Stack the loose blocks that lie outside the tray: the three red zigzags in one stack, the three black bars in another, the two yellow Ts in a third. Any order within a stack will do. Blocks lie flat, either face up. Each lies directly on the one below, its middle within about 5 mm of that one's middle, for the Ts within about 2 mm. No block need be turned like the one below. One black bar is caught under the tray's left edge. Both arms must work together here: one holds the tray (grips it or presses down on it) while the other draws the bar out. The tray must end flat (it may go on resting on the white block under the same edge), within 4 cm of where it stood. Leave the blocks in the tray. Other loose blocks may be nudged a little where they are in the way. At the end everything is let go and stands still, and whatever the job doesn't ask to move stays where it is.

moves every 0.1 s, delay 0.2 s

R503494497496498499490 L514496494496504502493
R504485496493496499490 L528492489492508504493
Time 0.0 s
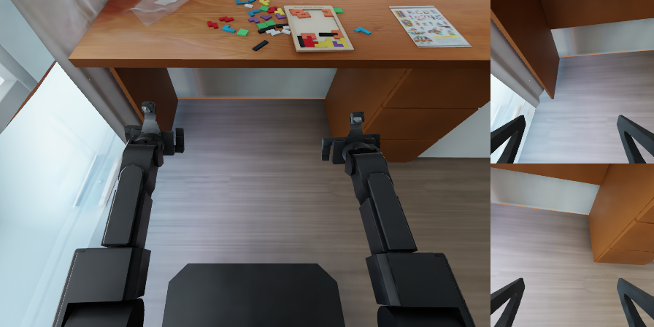C560 R570633346509555583599485499099e577607229 L436626349490552585599514503097e431607231

R509476499495496499494 L534485490494510504494
R513471499495497498491 L536484490494510504492
R510472498493496498491 L536486488492511505492
R509469503497496498495 L534486491494510503495
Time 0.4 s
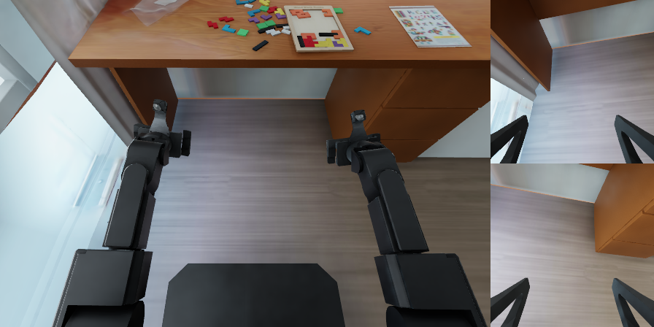C560 R570633342505567574599484507087e580606230 L443626345494562578598517493090e431607231

R511467506498497498490 L533483492495510503492
R510470502495496499490 L536483490493510504492
R509472503496497498495 L536480494496510503495
R512470504496497497491 L537478496496510502493
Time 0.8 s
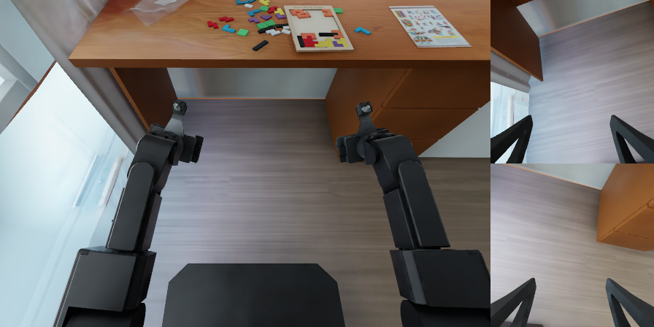C560 R572628339502576565597484516071e586604232 L454625339500573568595521478080e432607233

R508470503494496499491 L536481492493510503493
R509471505497497498495 L536481494495510502495
R509470505497497498491 L537479494495510502492
R507472501494496499491 L537481491493511503492
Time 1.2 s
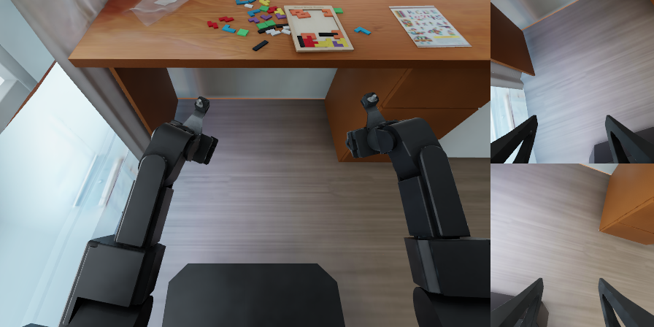C560 R575622337500584554596484524059e591601236 L466621334504581558591522464072e434607237

R508472504496496499495 L535480495495510502495
R507471505496496498491e524481519 L535480495495510502492
R506473502494496498490e528477520 L536480492493511502492
R507474503495495496494 L534481493495510502495
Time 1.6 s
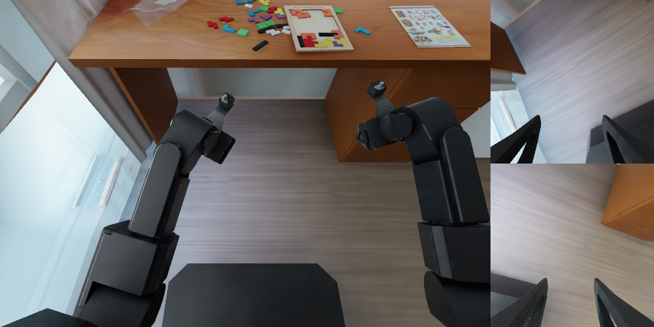C560 R577616336498590544594487531047e596597242 L478617330506588546584520450063e436604246

R504473504495496498491 L516484493495513513492e420403612
R503474501493495498491 L519486487491513512492e458400602
R511475501495494493495e551437525 L525487485492513510495e490421577
R507475502495495495491e537441525 L525483487494513509493
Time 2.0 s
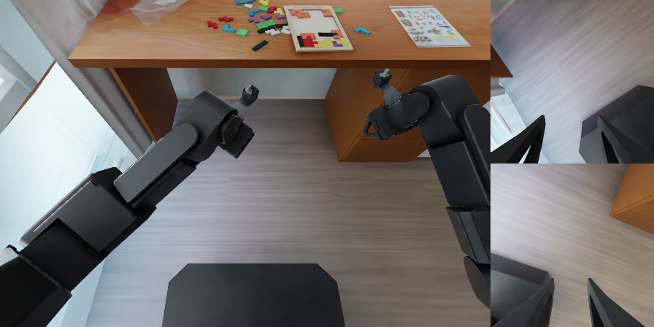C560 R577609335495595532593493537032e609585249 L490610327512593535579513440053e420586271

R499479499492493497490 L526482488493512507493
R502477502494494496495 L525484490494510505495e522452537
R504474503492495497491e517441526 L531477491493513505492
R505474500488494497491e515431528 L532472490490514506492
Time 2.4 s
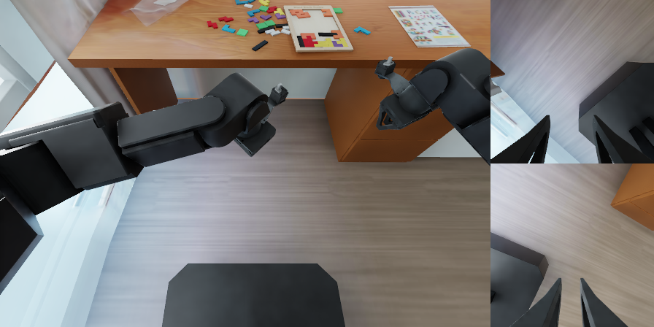C560 R579602334497598520589493545019e625562259 L501605321508598520568510427045e422561295

R513470504489495494484 L528464496491513507488e535432532
R511471505489496495490 L521458500492513507492e532425526
R507485503493498497500 L508472507498507505495
R508493505499501497500 L502491509502501502500
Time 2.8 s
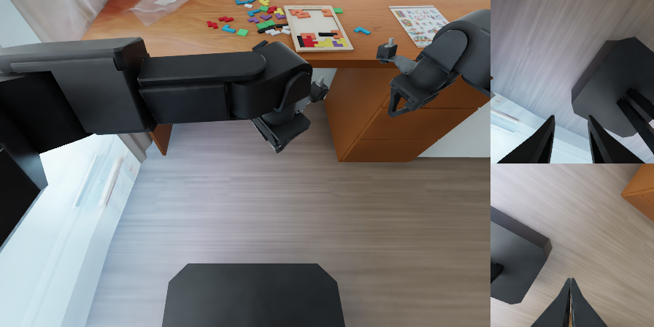C560 R579592333497600503584501554000e629540268 L513593314503600499552498414032e433541307

R506500501 L498506500
R504500500 L498506500
R504500500 L498505501
R504499500 L499504501
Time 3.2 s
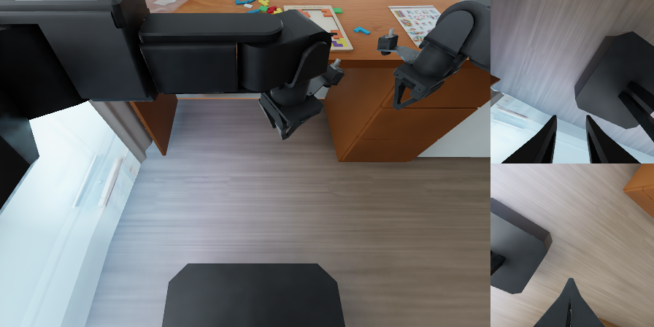C560 R579589334499600500583501556000e628532272 L515587316501600500548499412030e437530310

R503499500 L499503500
R502499501
hold
hold
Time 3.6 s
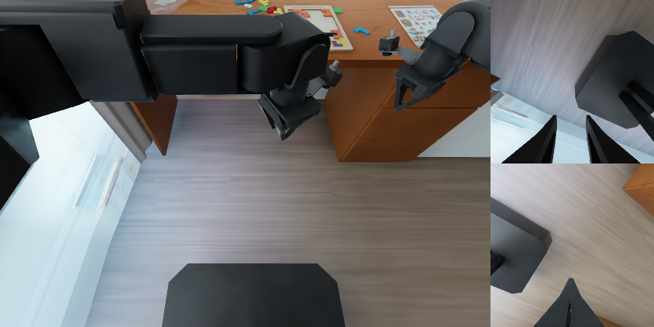C560 R580589334500600499584501555000e629532272 L514588316501600500548499413030e437531310

hold
B505501499
B510502498
B515503498
B519503499
B520504498
B520504498
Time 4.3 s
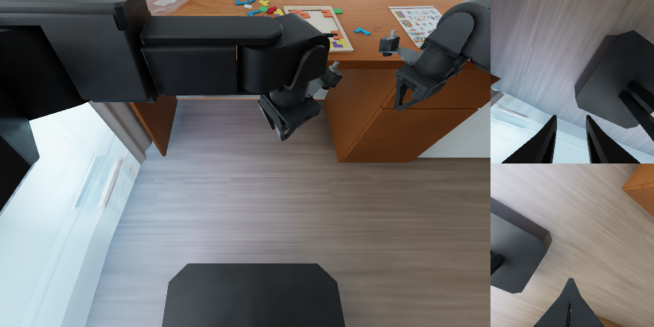C560 R580589334500600499584501555000e629532272 L514588317501600500548499413030e437531311

B520505498
B520505498
B521505498
B521505498
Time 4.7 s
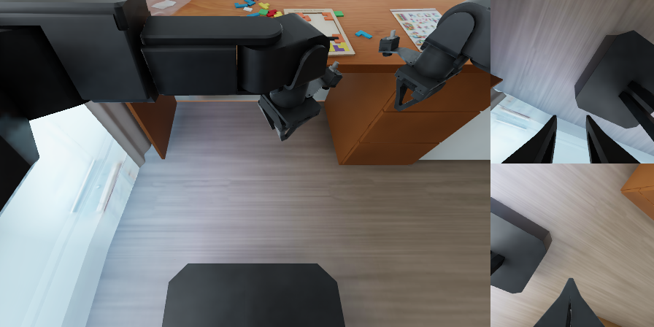C560 R582586337500600499584501555000e631529275 L516585320501600500548499412030e439527314

B521505498
B521505498
B520505498
B520504498
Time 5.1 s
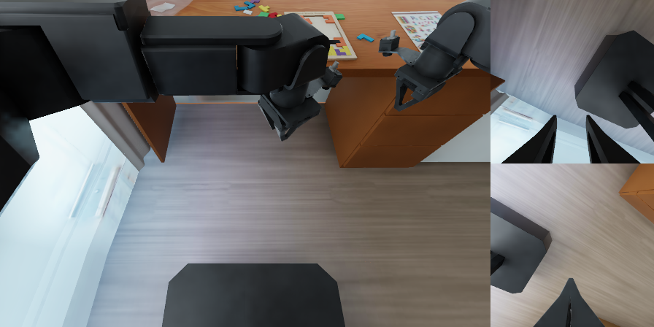C559 R581590334500600499584501554000e628533272 L514589317501600500548499412030e437531312

B520504498
B520504499
B521505498
B521505498
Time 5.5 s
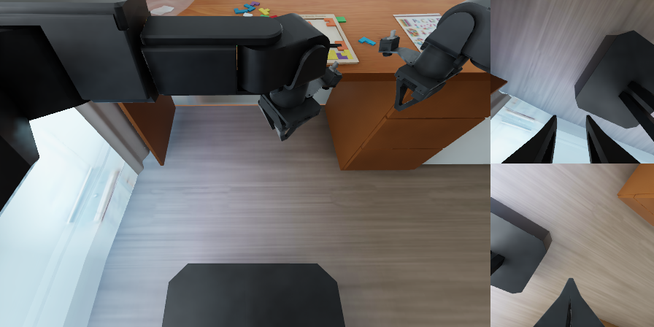C560 R586591337500600499584501554000e634534275 L520590320501600500548499412030e442533315

B521505498
B521505498
B521505498
B520505498
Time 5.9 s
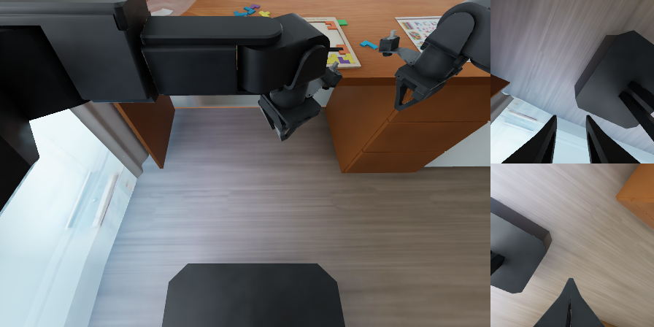C560 R582588338500600499584501554000e630531276 L516587321501600500548499412030e438529315

B520505498
B520504498
B520504498
B521504498
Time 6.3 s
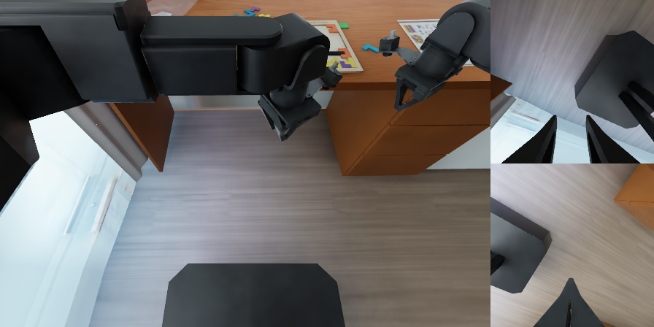C561 R585592337500600499584501554000e633535274 L519591319501600500548499412030e442534313

B521505498
B521505498
B521505498
B521505499
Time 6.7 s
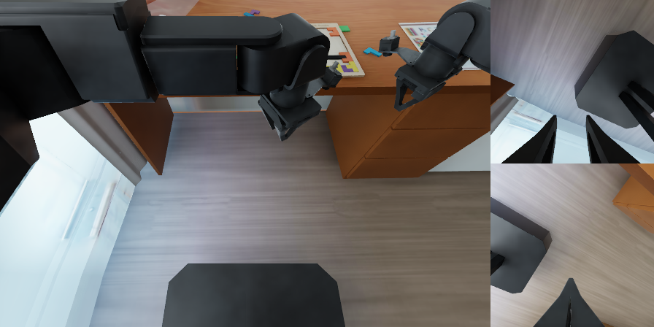C560 R583590337500600499584501554000e631533275 L516589320501600500548499412030e439532314

B520505498
B520505498
B520505498
B520505498
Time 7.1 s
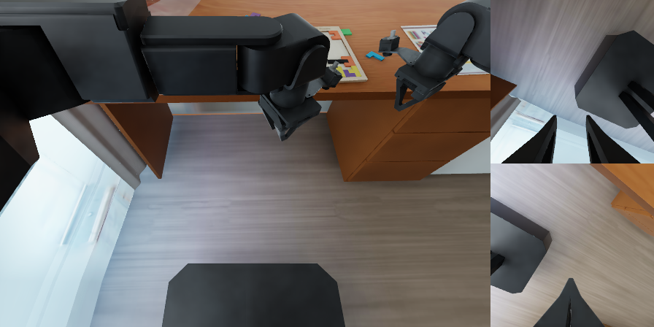C560 R585590335500600499584501554000e633533273 L519589318501600500548499412030e441532312

B521504498
B521504498
B521504498
B521505498
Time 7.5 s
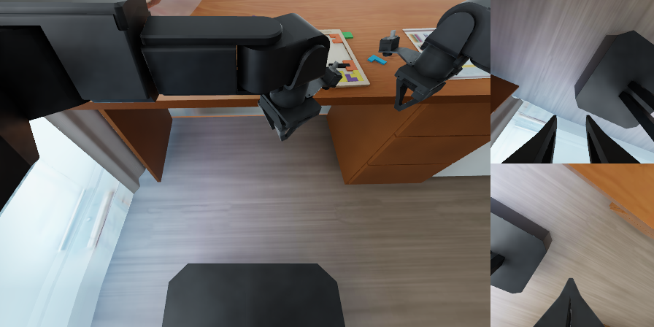C561 R582591335500600499584501555000e631534273 L516590317501600500549499413030e439532311

B521505498
B520505499
B520505498
B520505498
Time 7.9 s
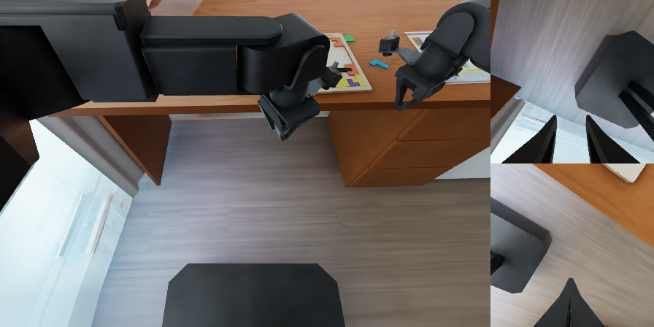C560 R582589336500600499584501555000e631532274 L516588318501600500549499413030e439530312

B520505498
B521505498
B521505498
B521504498
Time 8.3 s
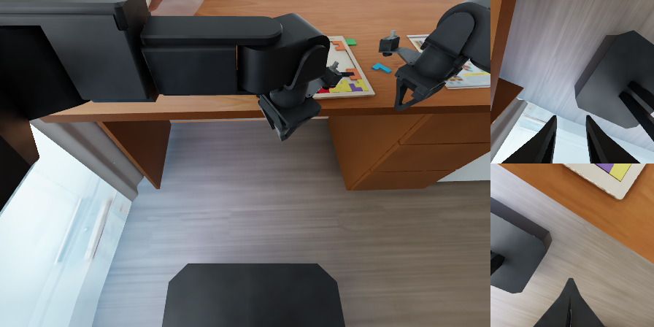C561 R580589333500600499584501553000e628532270 L514589316501600500547499412030e436531311

B521504498
B520504498
B520505498
B520505498
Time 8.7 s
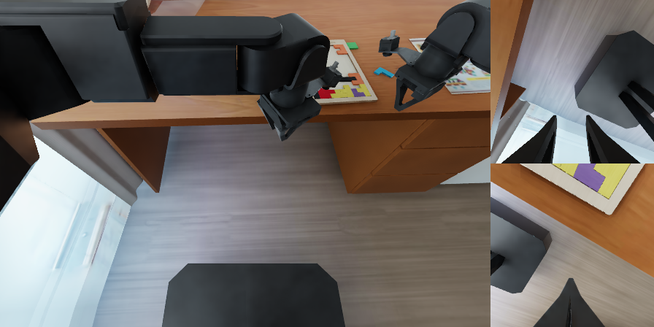C560 R583589337500600499583501555000e631532276 L517589319501600500549499413030e439531312

B520505498
B521505498
B521505498
B521505498
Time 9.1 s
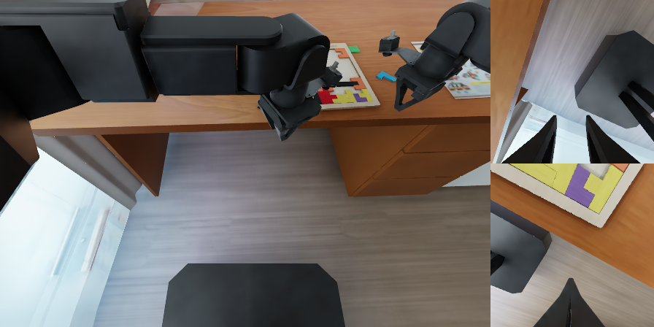C560 R584585339500600499584501554000e632528276 L518584322501600500548499412030e440527316

B521505498
B520505499
B520505499
B520505498
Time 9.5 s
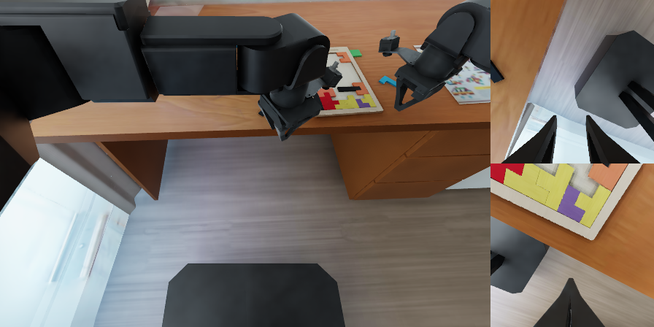C560 R583590335500600499584501554000e631533273 L517589318501600500548499412030e439531313

B520504498
B521504498
B521504498
B521505498
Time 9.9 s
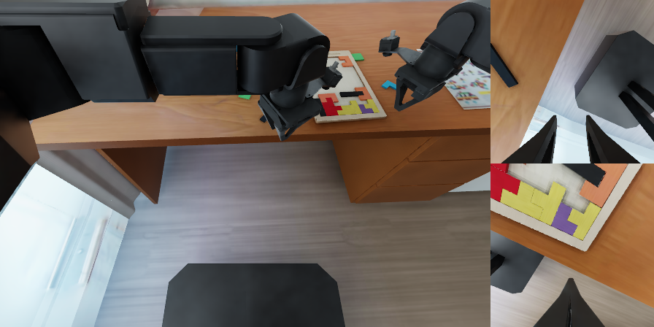C560 R584587334500600499584501555000e633530272 L518587316501600500549499413030e441529309

B521505498
B520505498
B520505498
B520505498
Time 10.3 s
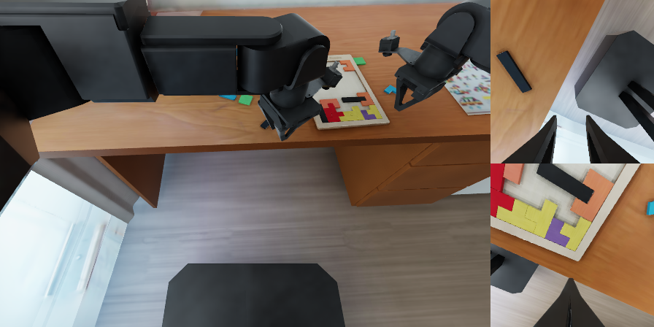C560 R582587337500600499584501554000e630530274 L516586320501600500548499412030e439528314

B520505498
B521505498
B521505498
B521505498
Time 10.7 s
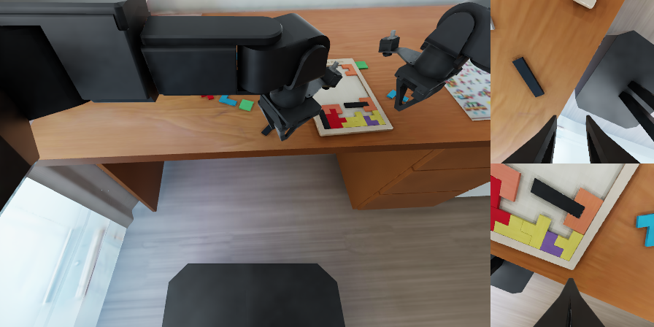C560 R584588339500600499584501554000e632531277 L518587322501600500548499412030e440530316

B521505498
B520504498
B520504498
B520504498
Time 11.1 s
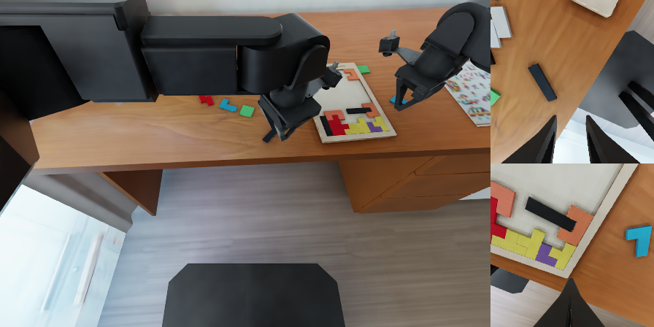C560 R584588336500600499584501554000e632531274 L518588319501600500548499412030e441530313

B520505498
B520505498
B521505498
B521505499
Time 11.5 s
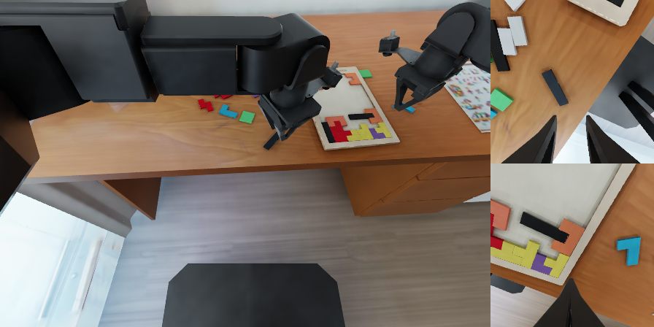C560 R582588337500600499584501554000e630531275 L516587320501600500548499412030e438530314

B521505499
B521505498
B520505498
B520505498
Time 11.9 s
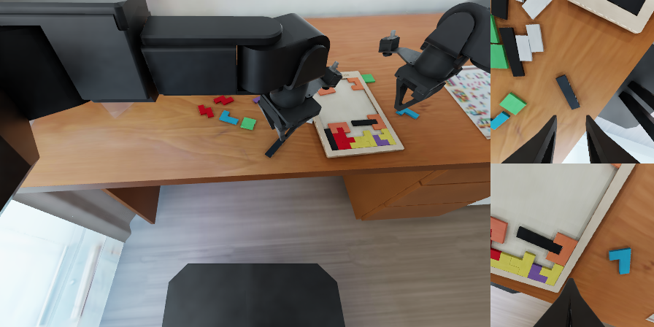C560 R582591336500600499584501554000e630534273 L515590319501600500548499412030e438532313

B520505498
B520505498
B521505498
B521504498
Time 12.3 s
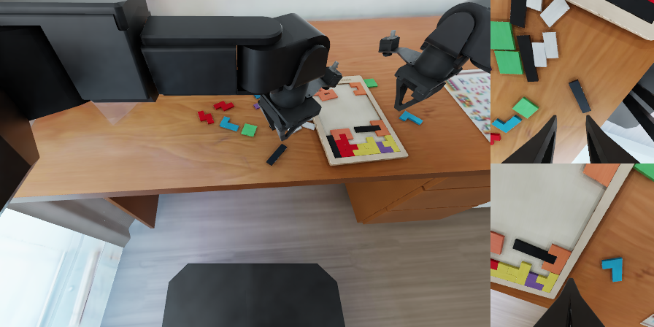C560 R582591334500600499584501554000e630534271 L515590316501600500548499412030e438532310

B521504498
B521504498
B520505498
B520505498
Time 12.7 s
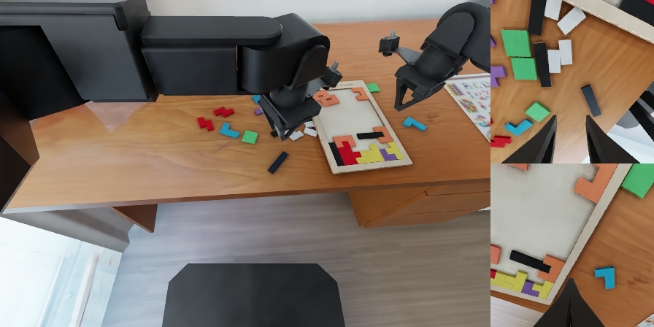C560 R584588337500600499584501554000e632531275 L518587320501600500548499412030e441530314

B520505498
B520505498
B520505498
B521505498
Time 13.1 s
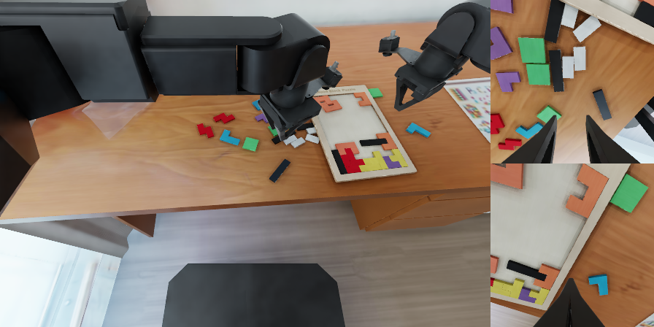C560 R585587330500600499585501553000e632530267 L518586314501600500547499412030e441529309

B521505498
B516504499
B511503499
B506502500
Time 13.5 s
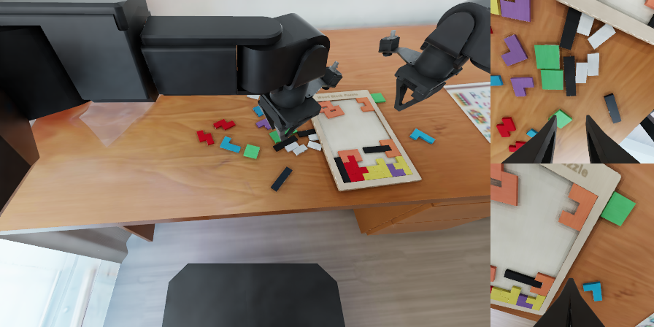C560 R583587335500600499584501555000e632530273 L517586317501600500549499413030e440529311

hold
hold
hold
hold
